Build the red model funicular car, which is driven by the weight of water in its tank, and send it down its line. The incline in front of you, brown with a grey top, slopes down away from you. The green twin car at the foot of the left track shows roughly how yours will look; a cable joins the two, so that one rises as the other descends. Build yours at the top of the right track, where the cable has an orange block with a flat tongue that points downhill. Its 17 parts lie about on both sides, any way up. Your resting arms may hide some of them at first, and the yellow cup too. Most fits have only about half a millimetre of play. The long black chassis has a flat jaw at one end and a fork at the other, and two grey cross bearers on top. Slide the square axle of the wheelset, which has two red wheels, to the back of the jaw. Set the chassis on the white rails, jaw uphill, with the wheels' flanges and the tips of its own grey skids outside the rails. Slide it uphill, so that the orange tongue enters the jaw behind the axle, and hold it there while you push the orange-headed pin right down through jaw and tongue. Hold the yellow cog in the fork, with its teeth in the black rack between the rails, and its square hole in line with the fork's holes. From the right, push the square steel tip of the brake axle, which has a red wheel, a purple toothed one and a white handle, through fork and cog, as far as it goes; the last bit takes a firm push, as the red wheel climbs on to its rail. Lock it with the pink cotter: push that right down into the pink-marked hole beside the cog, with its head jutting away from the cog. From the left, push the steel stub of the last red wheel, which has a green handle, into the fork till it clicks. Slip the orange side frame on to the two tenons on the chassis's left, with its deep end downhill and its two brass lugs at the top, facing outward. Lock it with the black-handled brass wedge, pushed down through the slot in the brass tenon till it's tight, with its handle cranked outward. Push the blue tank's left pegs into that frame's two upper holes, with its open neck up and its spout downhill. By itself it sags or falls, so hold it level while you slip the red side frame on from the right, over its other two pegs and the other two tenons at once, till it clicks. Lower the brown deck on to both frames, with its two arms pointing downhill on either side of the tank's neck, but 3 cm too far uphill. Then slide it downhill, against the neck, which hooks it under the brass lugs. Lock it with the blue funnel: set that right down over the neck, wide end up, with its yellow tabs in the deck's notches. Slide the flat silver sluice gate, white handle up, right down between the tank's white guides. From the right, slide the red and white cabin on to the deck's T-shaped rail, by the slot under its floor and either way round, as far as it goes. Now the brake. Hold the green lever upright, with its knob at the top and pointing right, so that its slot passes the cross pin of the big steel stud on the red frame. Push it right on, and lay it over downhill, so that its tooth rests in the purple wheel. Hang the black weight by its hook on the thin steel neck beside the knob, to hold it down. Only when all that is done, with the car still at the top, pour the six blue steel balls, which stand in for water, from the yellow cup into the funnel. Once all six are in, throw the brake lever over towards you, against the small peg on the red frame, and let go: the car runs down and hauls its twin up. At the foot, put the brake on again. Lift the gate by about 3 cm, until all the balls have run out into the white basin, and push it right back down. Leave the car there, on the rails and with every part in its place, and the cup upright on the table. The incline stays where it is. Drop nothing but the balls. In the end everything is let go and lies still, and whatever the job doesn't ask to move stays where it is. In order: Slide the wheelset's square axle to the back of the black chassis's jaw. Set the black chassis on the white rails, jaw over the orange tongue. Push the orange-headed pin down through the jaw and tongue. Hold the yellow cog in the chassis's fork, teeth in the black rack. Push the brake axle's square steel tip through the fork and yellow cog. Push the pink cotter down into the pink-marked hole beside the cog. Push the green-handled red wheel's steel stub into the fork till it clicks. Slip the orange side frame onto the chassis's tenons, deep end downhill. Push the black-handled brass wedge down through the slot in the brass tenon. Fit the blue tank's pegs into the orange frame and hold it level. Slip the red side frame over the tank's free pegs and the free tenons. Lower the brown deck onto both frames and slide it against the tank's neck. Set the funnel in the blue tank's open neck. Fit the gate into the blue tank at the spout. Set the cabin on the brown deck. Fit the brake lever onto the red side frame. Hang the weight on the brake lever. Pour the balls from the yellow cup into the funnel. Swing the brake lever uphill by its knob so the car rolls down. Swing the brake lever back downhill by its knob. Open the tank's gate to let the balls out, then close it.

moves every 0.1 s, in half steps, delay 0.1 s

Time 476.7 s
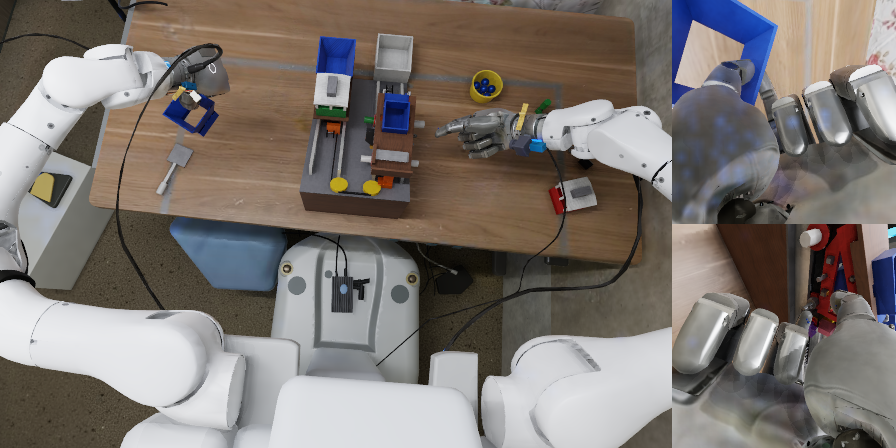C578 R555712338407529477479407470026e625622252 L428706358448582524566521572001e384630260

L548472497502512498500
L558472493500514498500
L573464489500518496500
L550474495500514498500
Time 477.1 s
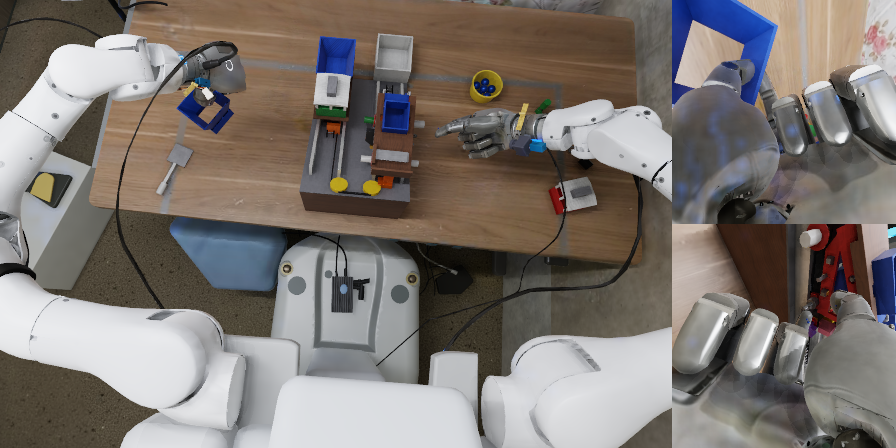C578 R555712338407529477479407470026e625622253 L438700357452583528572519566001e385628263

Re496490504 L548476496502514500500
Re496488504 L560474492500516500500
L575468489500518498500
L552476495502514500500
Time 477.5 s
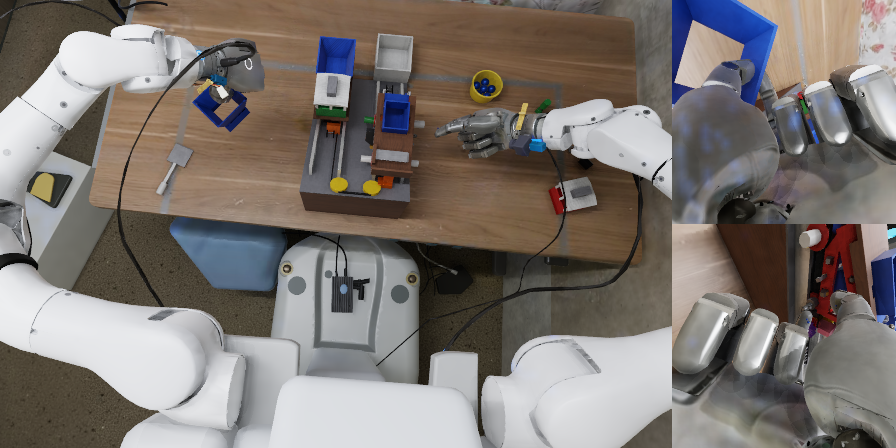C578 R555712338407529477479407470026e625621253 L449695356456583533579519559001e387626267

L550480495502514500500
L562480492500516500500
L577474489500520500500
L552482493502514500500
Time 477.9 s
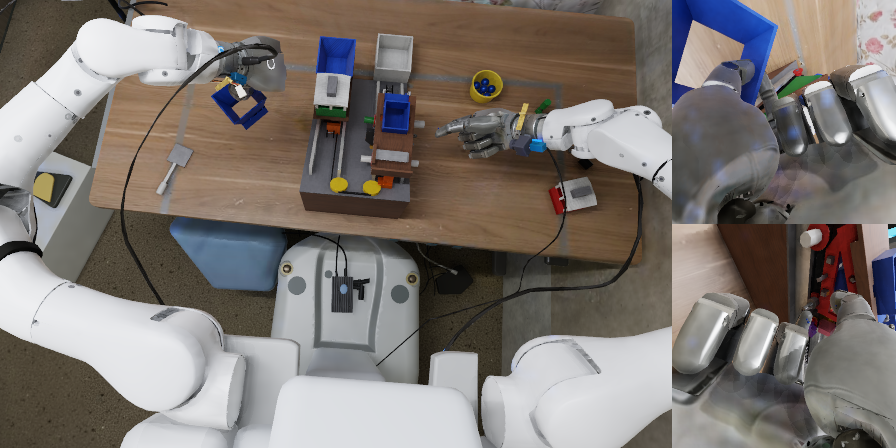C578 R555712338407529477479407470026e625620253 L462691354460583538585519549001e391624272

L552484493502514502500
L562484492502518502500
L579480489502522502500
L554486493500514500500
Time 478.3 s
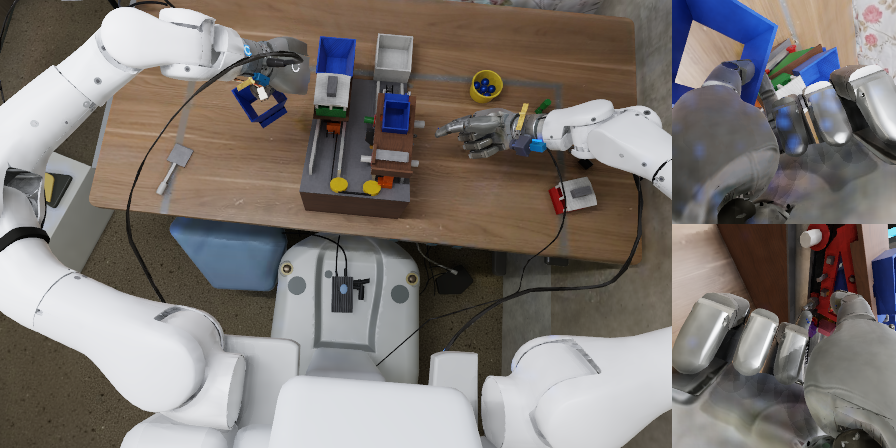C578 R555712338407529477479407470026e625620253 L471688353463582543589519541001e394622277

L553488491500514502500
L562488492502516504500
L579486489504522504500
L554492493502514502500e527502528
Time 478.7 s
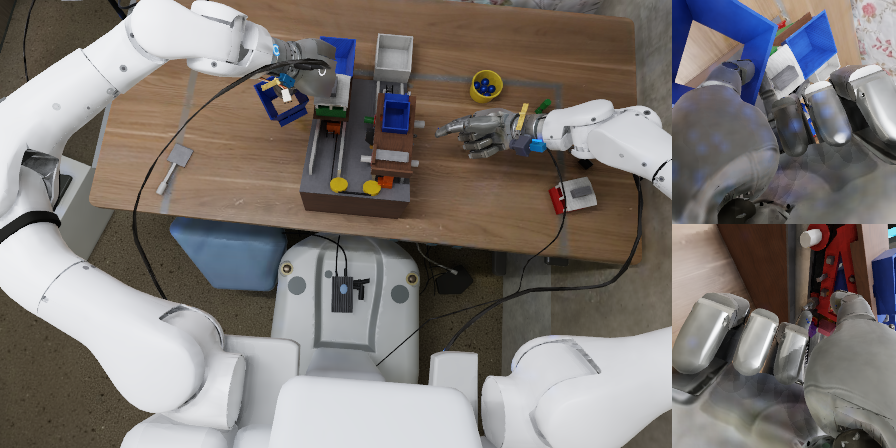C578 R555712338407529477479407470026e625620253 L485685351467581549593520530001e400619283

L554494493502514502500e529504529
L563498490502518504500
L579498485502522504500
L555498489500514504500
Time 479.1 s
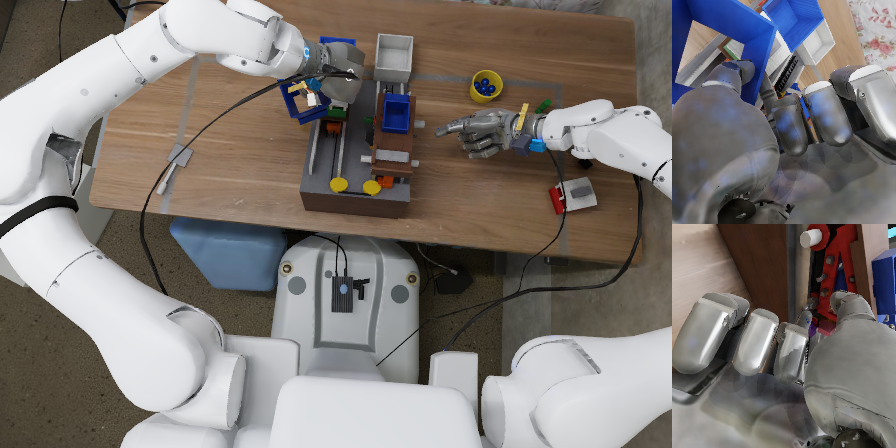C578 R555712338407529477479407470026e625620253 L494684350470579553595521521001e406619288

L553500491502514504500
L564500492505518506500
L579498487505522506500
L555500489502514504500
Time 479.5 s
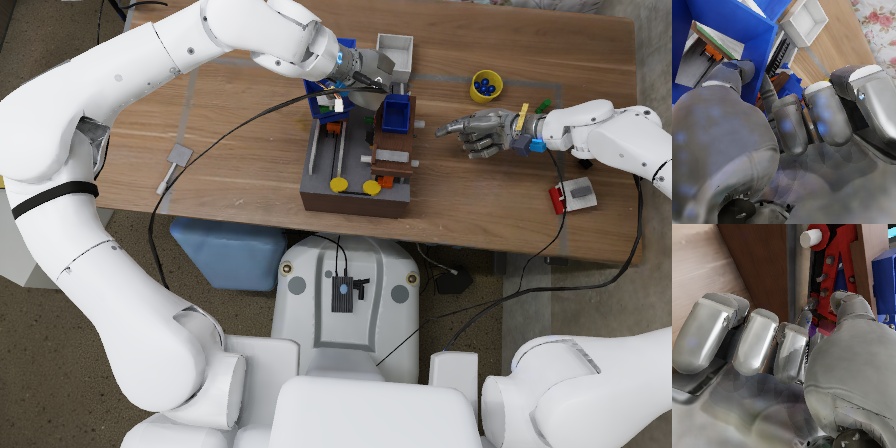C578 R555712338407529477479407470026e625620253 L506684348474577558596524511001e414617294

L555500491502514504500
L564502492505518508500
L581502486505522508500
L557500489502514504500e550506519
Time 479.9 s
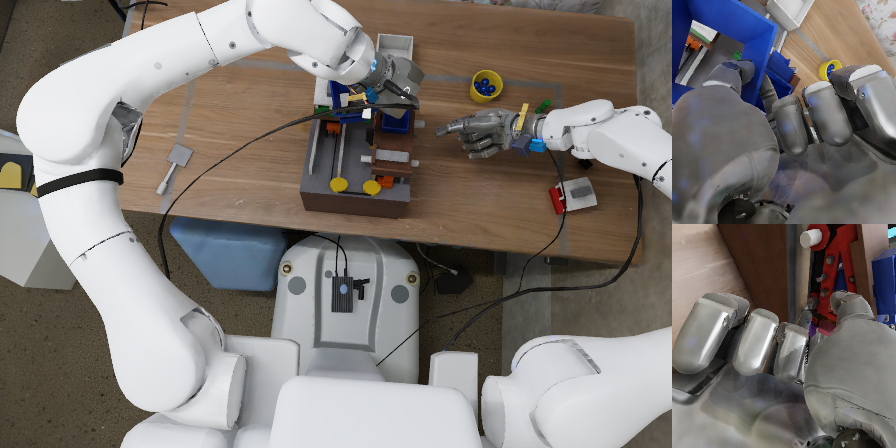C578 R555712338407529477479407470026e625620253 L518684346478575563596528500001e425616298

L551500491505512506500e550508517
L554506493505514506500
L561508486503516506500
Re496490504 L549506489503512506500
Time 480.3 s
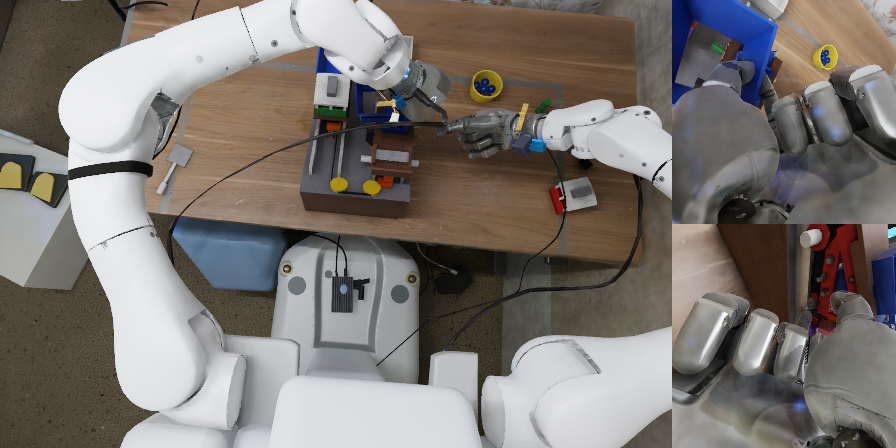C578 R555712338407529477479407470026e625620253 L528684345481571567594532492001e435616302

Re496490504 L539504492502510504500
L522502494500506502500
L516506497500504502500
L516510497
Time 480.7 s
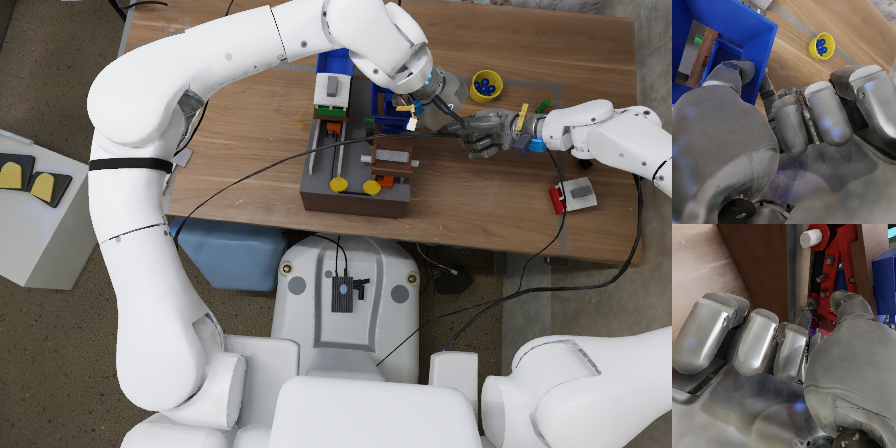C578 R555712338407529477479407470026e624619254 L534685344483570569593535487001e442615303

L518512494500504502500
L514514495500504502500
L512514495500504502500
L514516495
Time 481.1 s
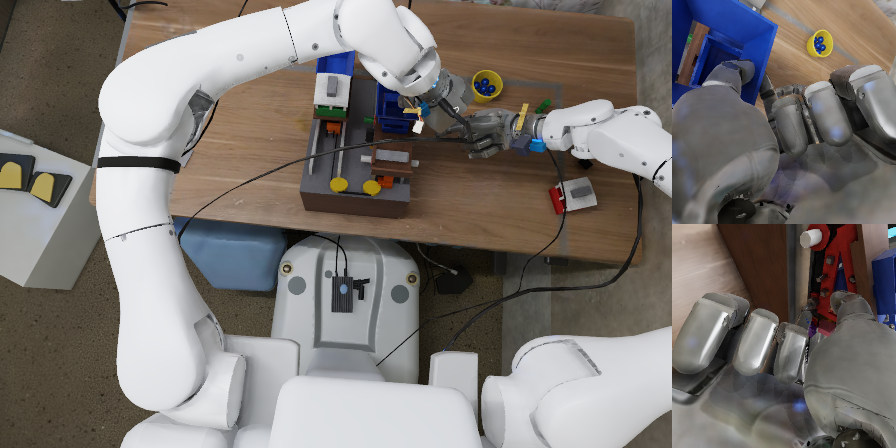C578 R555712338407529477479407470026e624619254 L537686344484569571592536486001e445616303

L512514495500504502500
L508510495
L504506496
L502506498
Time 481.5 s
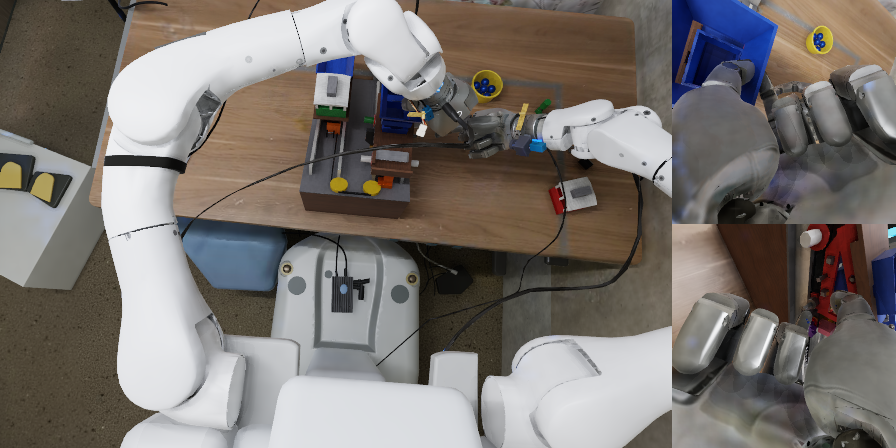C578 R555712338407529477479407470026e624619254 L539687343485569571592536484001e447616303

L500506498
L500504498
L500504498
L500504498
L500504498
L500504498
L500504498
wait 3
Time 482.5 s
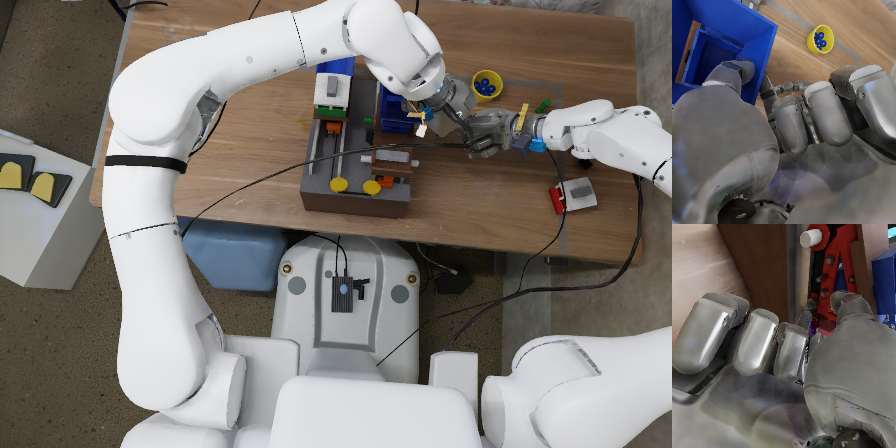C578 R555712338407529477479407470026e624619254 L539688343485569571592537484001e446617303

hold
L502502500
L502502500502500498500
L500504500504502496500
L498504500
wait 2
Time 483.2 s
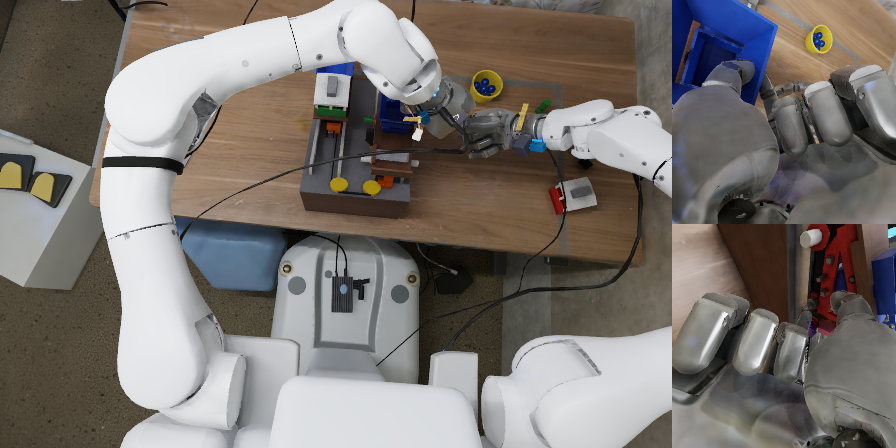C578 R555712338407529477479407470026e624619254 L538689343487568572592536483001e445618303

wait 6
L500498502500500498500
L500496502
L500498502498500496500
hold
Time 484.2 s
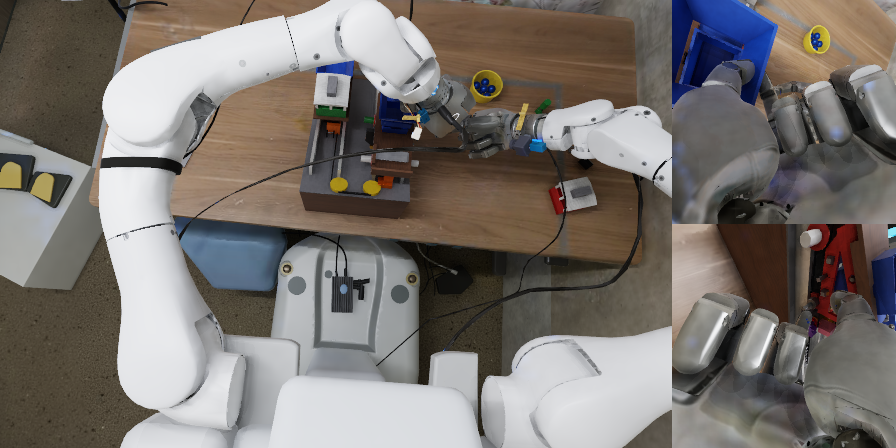C578 R555712338407529477479407470026e624619254 L539688344488568572593534483001e444618303

hold
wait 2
L498500500
L498500500502500498500
hold
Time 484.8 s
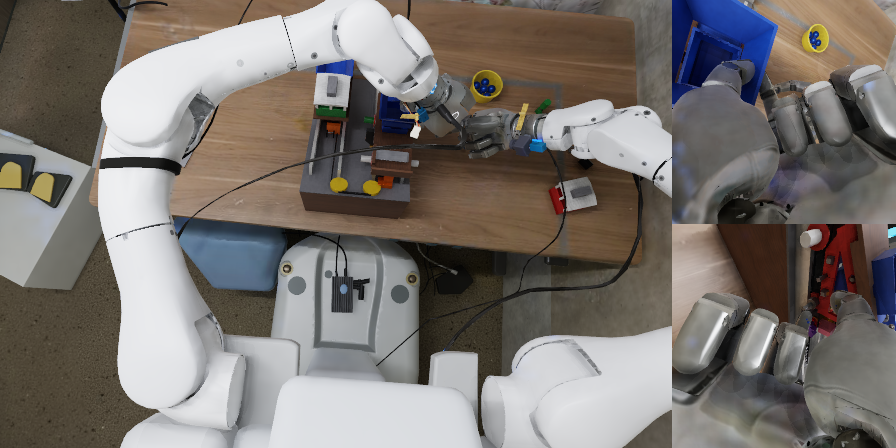C578 R555712338407529477479407470026e624619254 L539688344489569572593533483000e443618303

L500502498
L500508498
L500512498
L500516498
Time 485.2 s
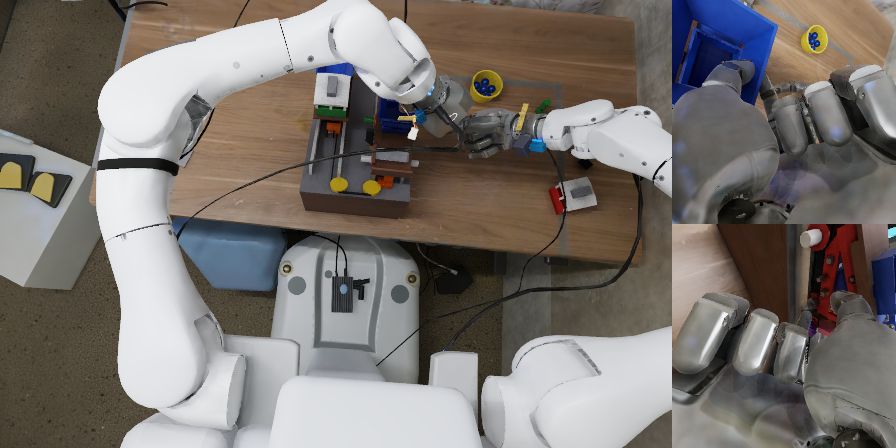C578 R555712338407529477479407470026e624619254 L539689344489568572593532483000e442619303

L500518498
L500520498
L500520498
L500512498
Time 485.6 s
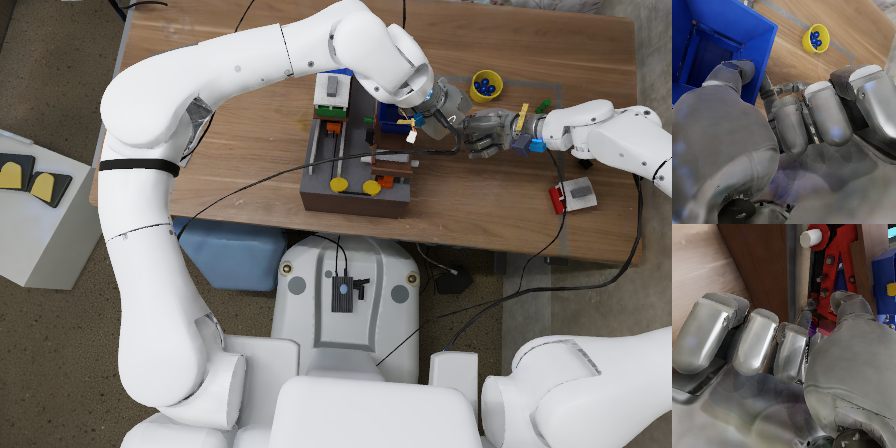C578 R555712338407529477479407470026e624619254 L539692344489568572593532483000e442621304

L500506498
L498504498
hold
hold
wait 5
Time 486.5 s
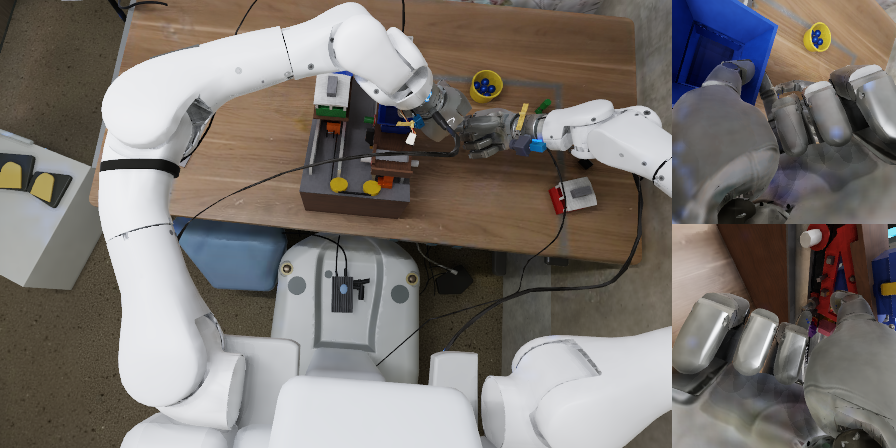C578 R555712338407529477479407470026e624619254 L539693343489568572593532483000e442622304

L500506500
L500512500
L500516500
L500514500
L500512498
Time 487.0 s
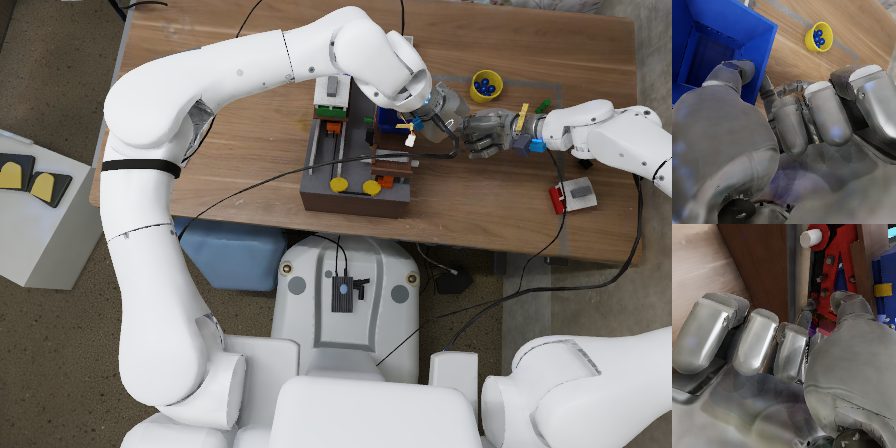C578 R555712338407529477479407470026e624619254 L539695343489568572593532483000e442623304

L500506498
hold
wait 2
L500502500498500502514
L500502500498500502510
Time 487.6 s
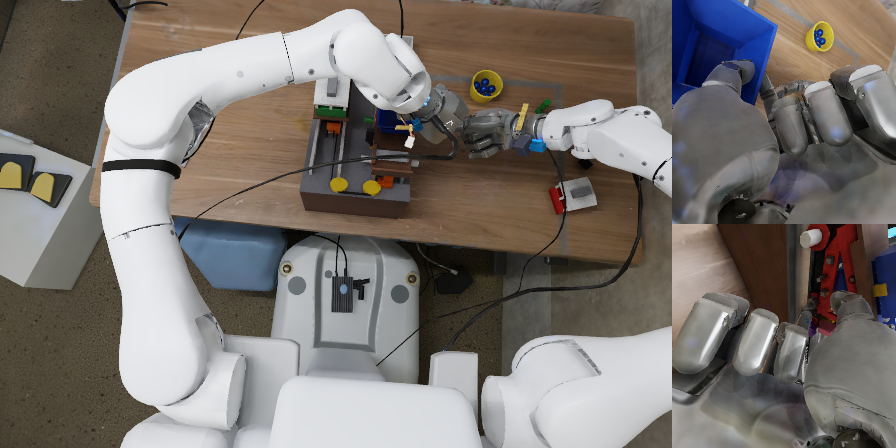C578 R555712338407529477479407470026e624619254 L539696343489568572593532484001e442623304

L500502500500500500506
L502496500
L502496500
L502494502
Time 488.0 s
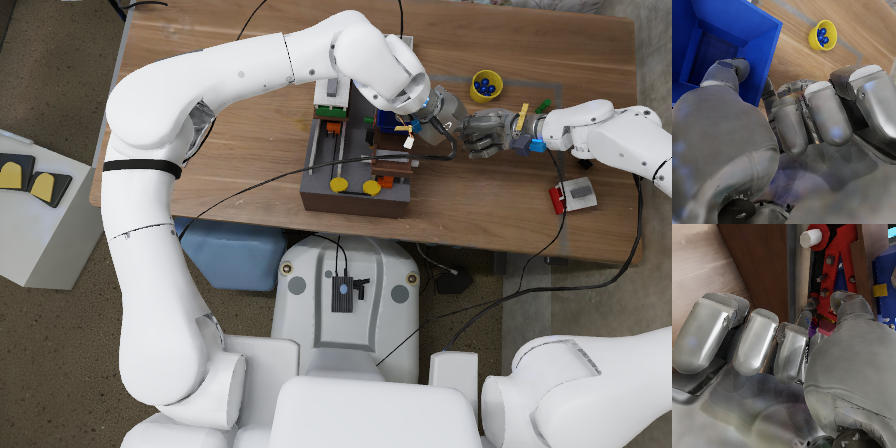C578 R555712338407529477479407470026e624619254 L538697343489569572593533483008e442623304

L504494502
L504494502
L504494502
L504496502
L502496502
L502496502
L504496502
L504496500
L502496500
L502496500
L502496502
L504496502
L504496502
L504496500
L504496500
L504496500
L512468495
L521440488
L515410493497502494500
L502398498495500490500
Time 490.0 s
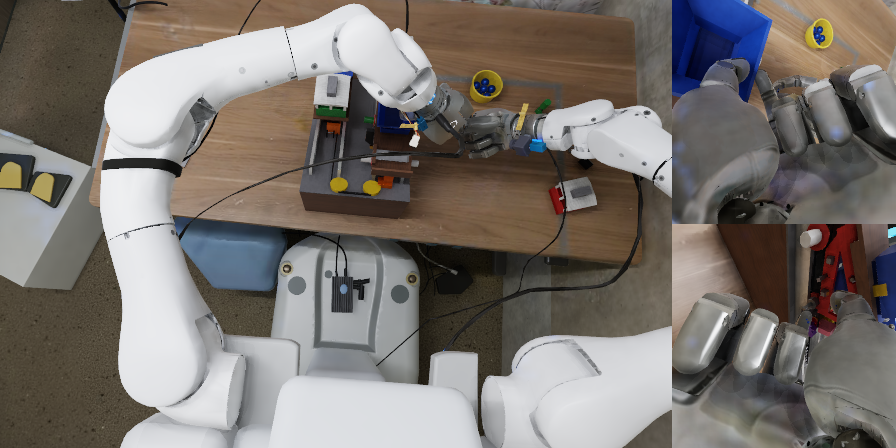C578 R555712338407529477479407470026e624619254 L540689340490570570593531482008e441620303

L476426502488496481505
L460458504481496474505
L446490501475496470500
L445502497473494470500
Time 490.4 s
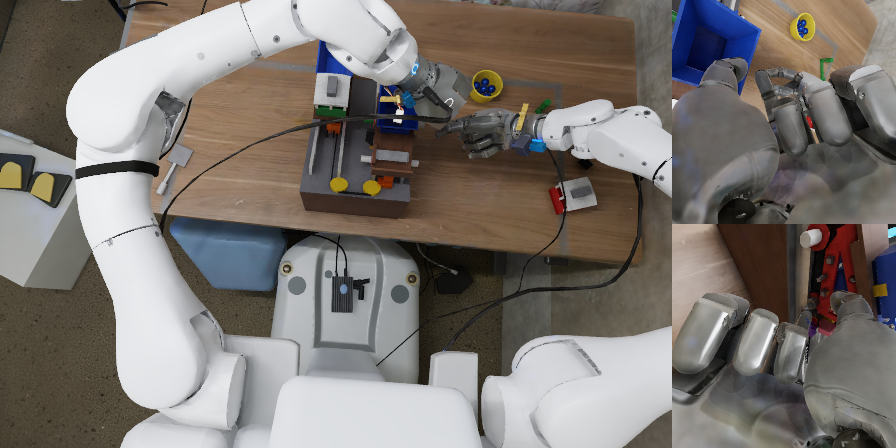C578 R555712338407529477479407470026e624619254 L535679340499578563597517481012e433618301

L445508495473492470500
L445510495473492470500
L445514495473492470505
L445516495473492472505
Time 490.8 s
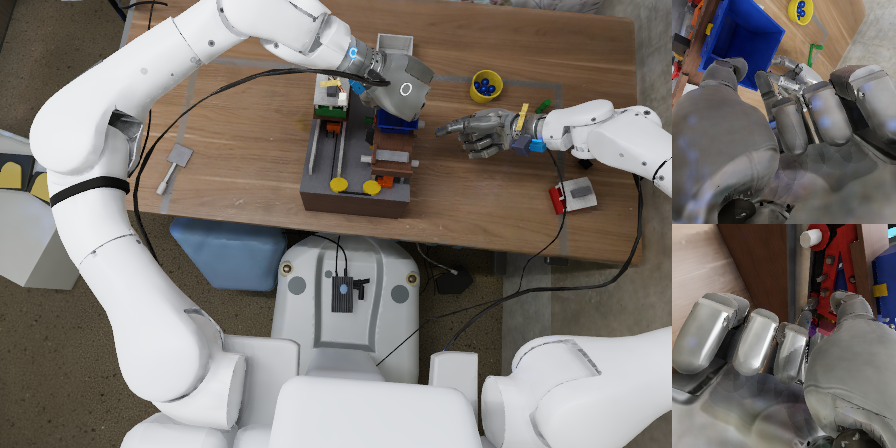C578 R555712338407529477479407470026e624619254 L525680339514587548598493484013e418627297

L445518495473490472500
L445518495473488472500
L445518497473486472500
L446520499475486472500
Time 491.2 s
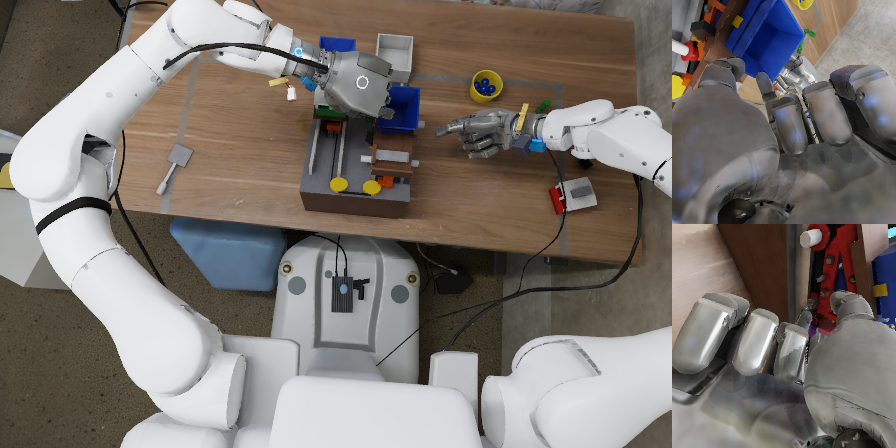C578 R555712338407529477479407470026e624619254 L515682337529590533596471493016e407636290

L444522499475484472500
L443522497473484474500
L443522497473484474505
L443522497473484474505
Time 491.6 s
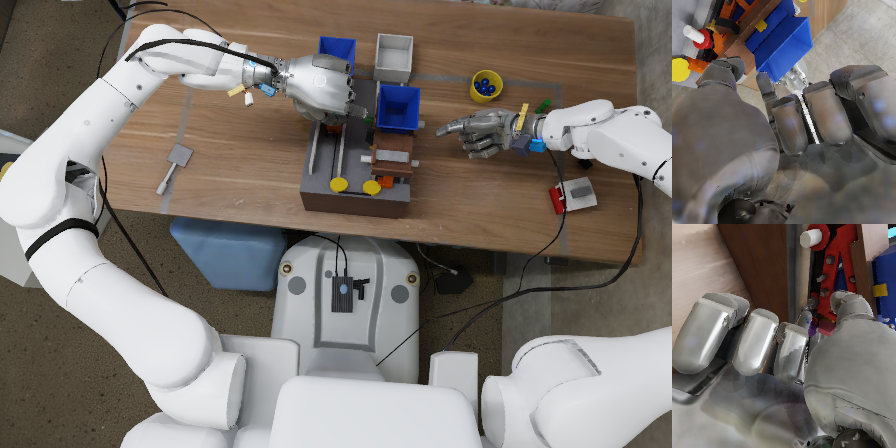C578 R555712338407529477479407470026e624619254 L505685336544587521588454508016e399642282

L443524497473480474500
L443526497473480474500
L441530493474480476500
L443530493474480476500
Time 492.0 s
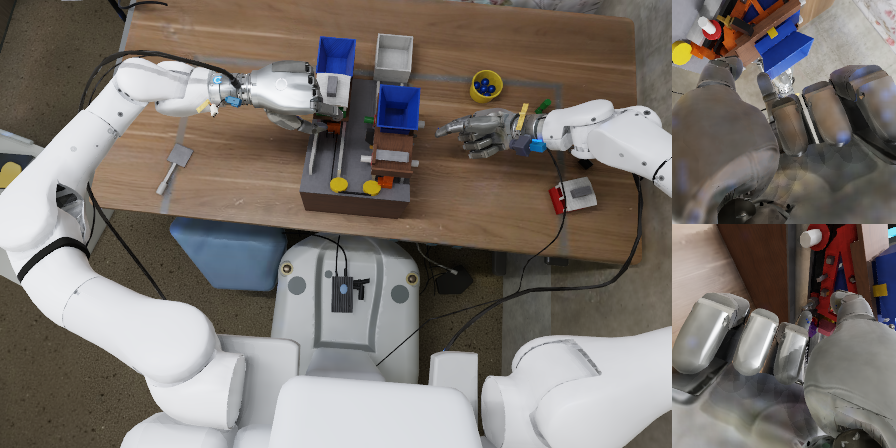C578 R555712338407529477479407470026e624619254 L495688335558581512576441527019e393647274

L443528493476478478500
L441530495476476478500
L441530493474476478500
L443532491474478480500e484524457
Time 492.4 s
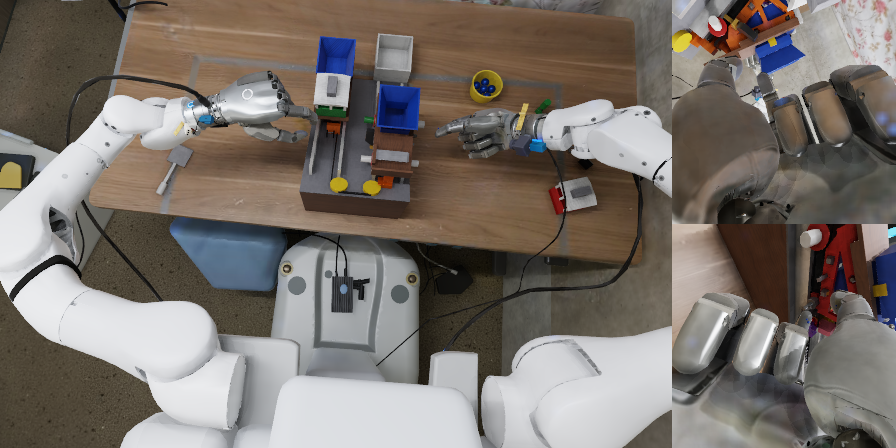C578 R555712338407529477479407470026e624619254 L484692334569572509560436548019e389650266

L441532491476476482505e484522453
L441530490476474480505
L441534488474474482500
L443534487474474482500
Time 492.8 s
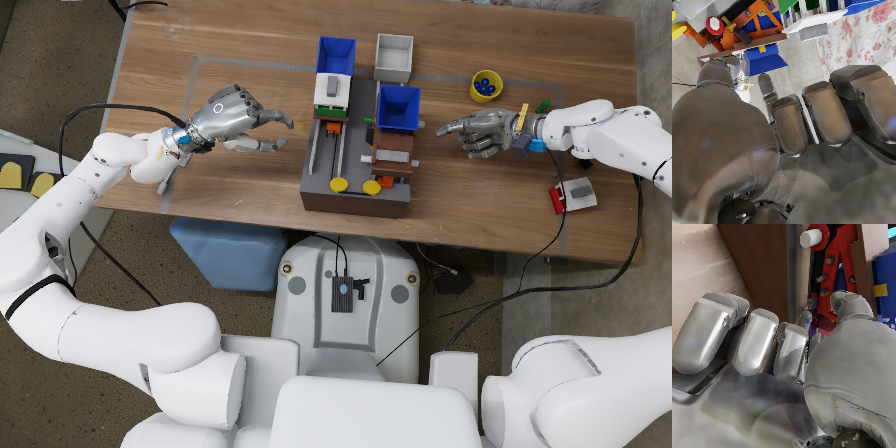C578 R555712338407529477479407470026e624619254 L473697333577563510541438567023e385653258

L443534489476472484500
L443534487476472484500
L442532485477472486500
L442532485475472486500
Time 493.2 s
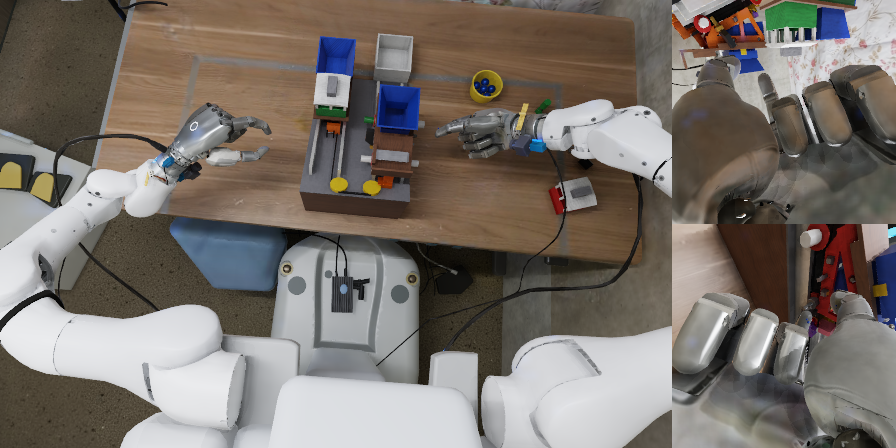C578 R555712338407529477479407470026e624619254 L461702332582554516520446582023e383652251

L440532486475470488505
L440534484475466492505e489516407
L430538480471460493500e488502399
L416542478467452489500e488490393
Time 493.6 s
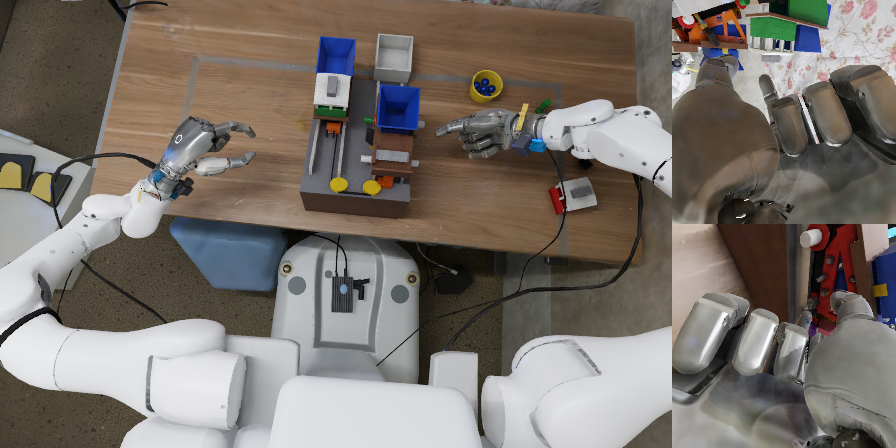C578 R555712338407529477479407470026e624619254 L454705331584550521505454589027e382654244

L401548475461446488500e488476391
L387552472457440488500e486476371
L381560471453438490500e486484347
L369558472451434493500e490486328
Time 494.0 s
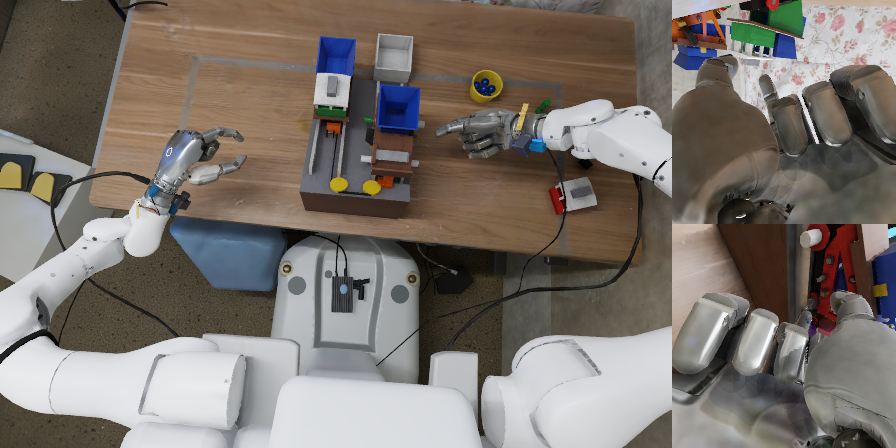C578 R555712338407529477479407470026e624619254 L448709330582548530489462592027e381655234

L349558472449428495505e493484314
L361548473458442500505e497484338
L358544469462444502500e500476353
L375538472468450503500e505472385
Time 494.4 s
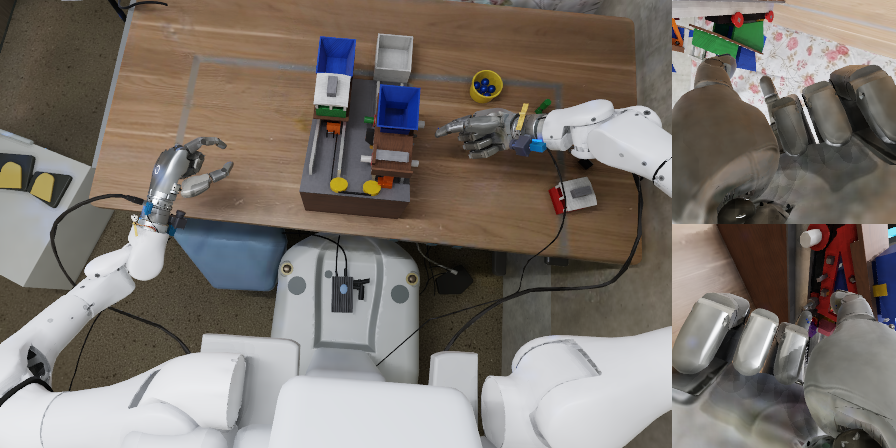C578 R555712338407529477479407470026e624619254 L430718328572554543457485589031e381656214

L413532476474460504500
L436526486480466504500
L437526488480466504500
L435530490481466508500
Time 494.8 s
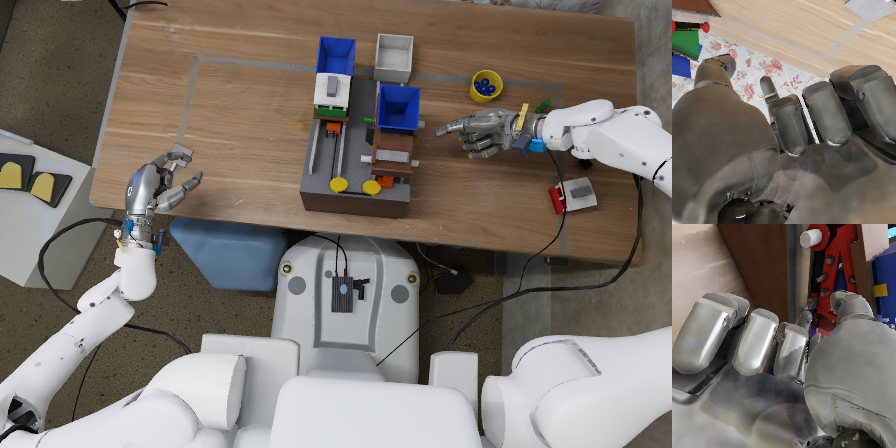C578 R555712338407529477479407470026e624619254 L416724325559563550438496578031e381652201

L437528490481466510500
L437528492483468510505
L437530492483470512505
L462516498491482507500e507512487
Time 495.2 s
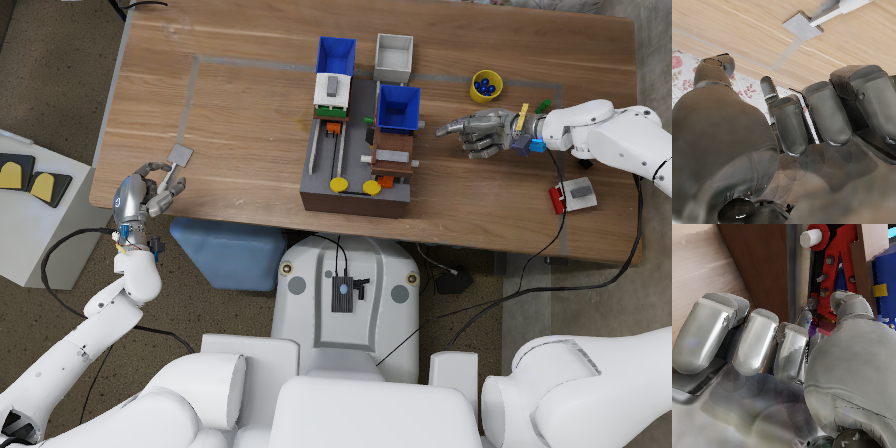C578 R555712338407529477479407470026e624619254 L403731323543574552422501562033e382651197

L464514499491482507500e507520491
L448524499487474511500
L460518500491480509500
L468520503491484509500
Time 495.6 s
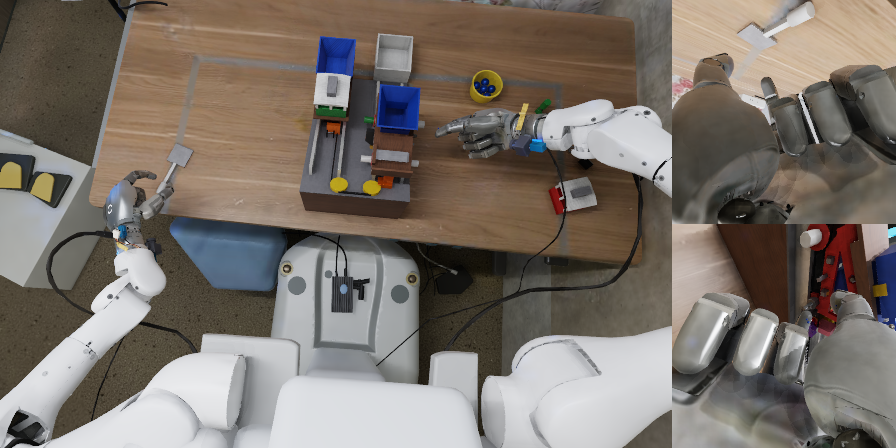C578 R555712338407529477479407470026e624619254 L394737321530581550413501550034e383653197

L458530500487480511500e507540511
L462528502489484511500e511544505
L479524508497490506500
L485528507498492504500
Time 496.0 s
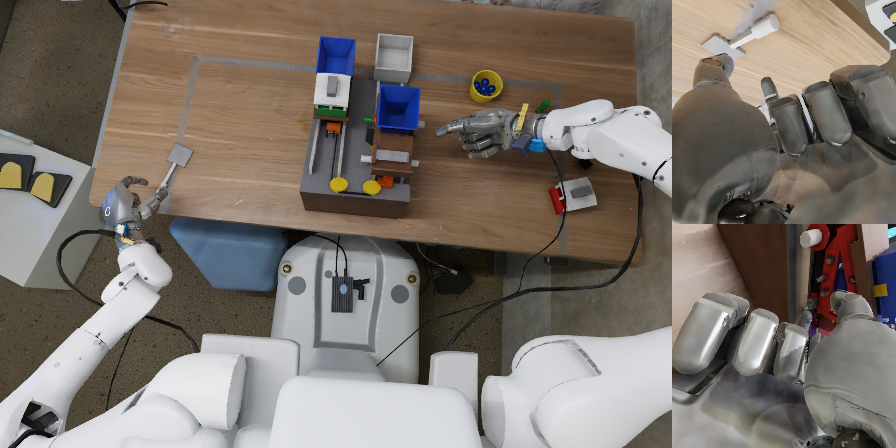C578 R555712338407529477479407470026e624619254 L387743320519587546408498540034e384659198

L484532503498494504500
L488524505498496502500e514536497
L490518503e517536490
L490516503500494500500
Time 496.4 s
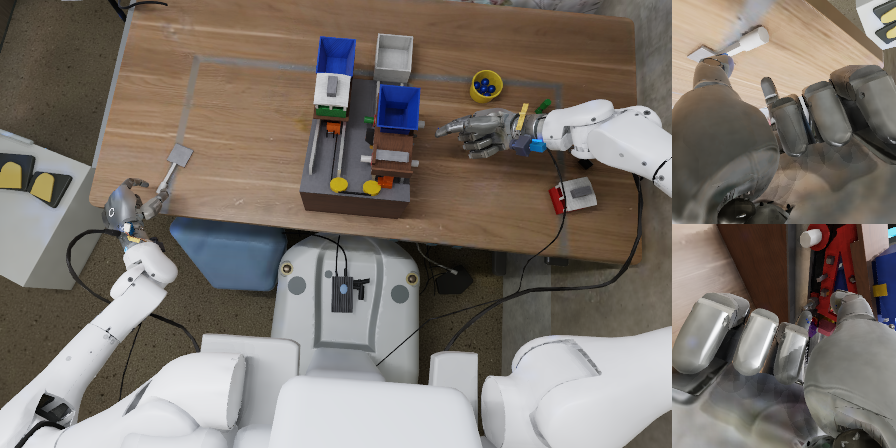C578 R555712338407529477479407470026e624619254 L386748320515588544408497538034e385664200

L490514503
L490512503500496502500
L490512501e514524495
L492514501498496502500e515526493
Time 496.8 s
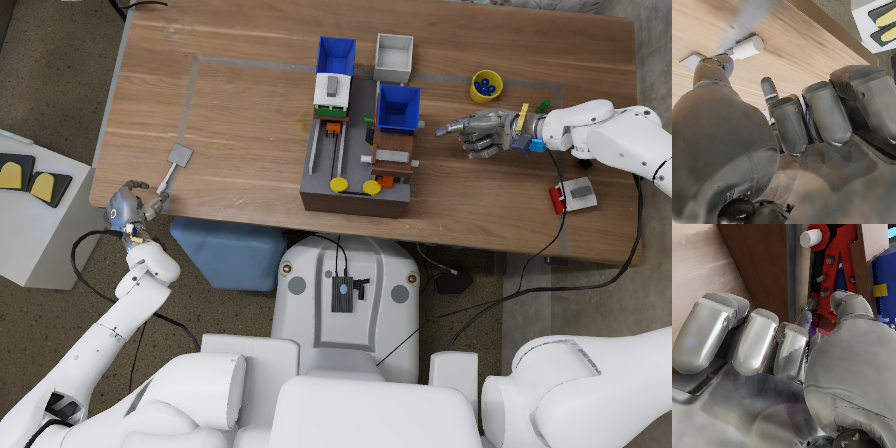C578 R555712338407529477479407470026e624619254 L384751320513589544407496536034e387667200

L494510501
L496502504
L496498504
L494500501
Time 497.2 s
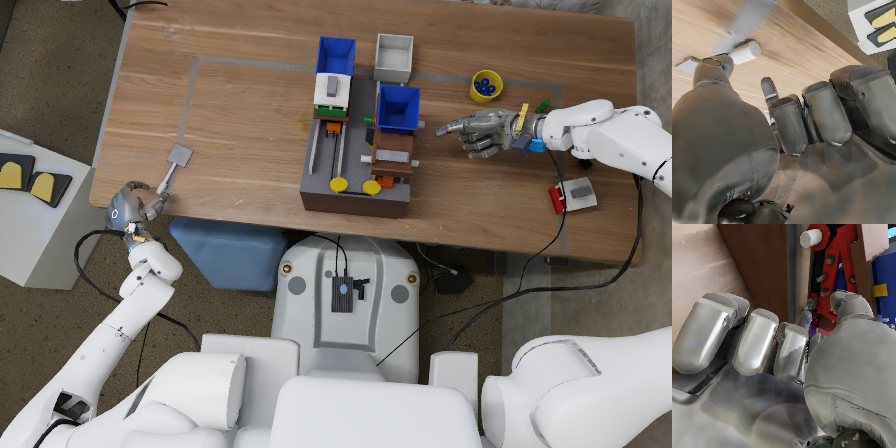C578 R555712338407529477479407470026e624619254 L384753320512589544406496535034e388670199

L496500500
L496498500
L496498500
L496498500
L496498500
L496498500
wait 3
L503514508
L505524514
